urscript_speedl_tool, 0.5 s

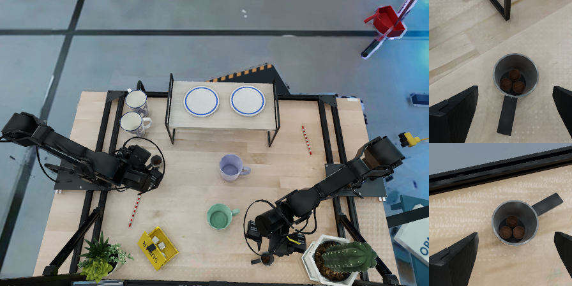R 186 965 33, -16 79 -59, -97 -1 26, 64. L -239 963 336, 36 79 50, 82 0 -58, 63. Camera 1026, 0 92 40, 100 0 0

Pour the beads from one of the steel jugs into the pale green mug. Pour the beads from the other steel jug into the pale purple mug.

speedl(in_tool([0.000, -0.001, 0.067, 0.00, -0.01, -0.02]), a=5) # right
rq_move(49) # right
speedl(in_tool([-0.002, 0.000, 0.072, 0.01, 0.00, 0.00]), a=5) # left
rq_move(50) # left
